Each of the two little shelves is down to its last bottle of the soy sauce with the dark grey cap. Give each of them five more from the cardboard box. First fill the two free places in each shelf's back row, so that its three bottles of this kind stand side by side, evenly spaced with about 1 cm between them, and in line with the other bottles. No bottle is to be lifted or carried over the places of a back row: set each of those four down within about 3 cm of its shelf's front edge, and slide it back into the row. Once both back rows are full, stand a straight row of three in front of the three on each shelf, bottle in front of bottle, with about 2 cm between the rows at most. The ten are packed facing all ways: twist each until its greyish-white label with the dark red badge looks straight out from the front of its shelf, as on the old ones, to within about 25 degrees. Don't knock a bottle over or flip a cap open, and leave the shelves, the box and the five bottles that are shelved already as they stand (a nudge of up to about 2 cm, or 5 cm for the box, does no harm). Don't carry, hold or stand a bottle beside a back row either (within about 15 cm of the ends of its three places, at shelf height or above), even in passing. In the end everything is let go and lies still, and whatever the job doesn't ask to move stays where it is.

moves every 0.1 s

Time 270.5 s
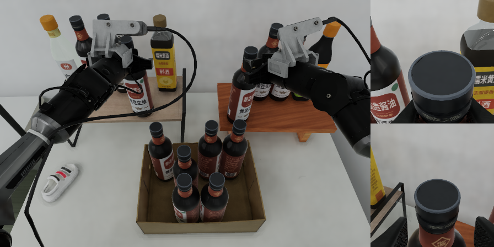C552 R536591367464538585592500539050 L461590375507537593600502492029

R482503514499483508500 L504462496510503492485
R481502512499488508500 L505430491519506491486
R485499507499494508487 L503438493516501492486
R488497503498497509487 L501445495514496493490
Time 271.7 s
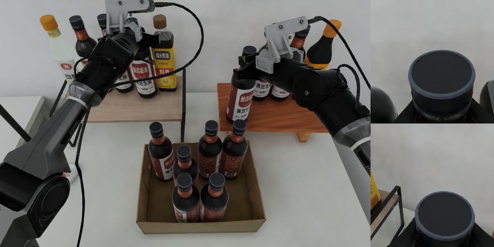C552 R532593372469539587594500534031 L462590396497537593600500503028

R495434492518513513490 L496419508521504494490
R494442493515514511490 L497418501521504494490
R500445498514519510490 L499432492517503494490
R505448503513524508490 L499446487514503495490
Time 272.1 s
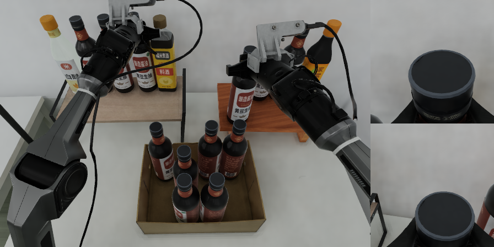C552 R534593373491539592600500510031 L461590402498537593600500503028

R506445514515519507490 L500465486509502496490
R507441523516512505490 L500484488503501497490
R505437529516503505490 L500482489503501497524
R502434529517498505490 L500479489504501497524
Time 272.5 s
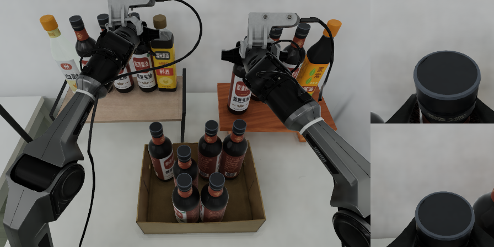C552 R535592384507538592600500493031 L461590402498536593600500503042

R502431527518496505490 L502477480504501497517
R502427524519496504490 L504475471504502497500
R502425515519496504490 L505474464503502497500
R501422506520495504490 L504473462503501497500
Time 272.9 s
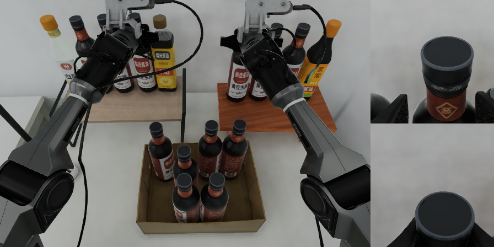C552 R536593397507538592600500492031 L462588395498537593600500502051

R500438496516496505490 L503476472504501497500
R499454490512497505490 L501481482503501497500
R498473489506499504490 L500487490502501497500
R498493490501500503490 L501489493502501497500
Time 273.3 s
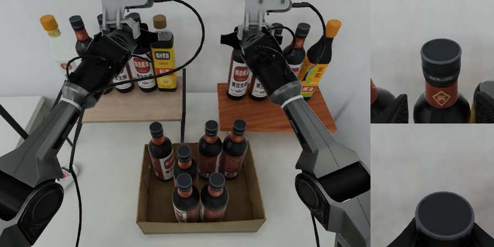C552 R536593398507538592600500493031 L462585391498536593600500502051

R498491490502499502521 L501489493502501497500
R498489490502499502521 L501489493502501497500
R497486482501499502515 L501490494502501497500
R494481473502499502500 L502493496
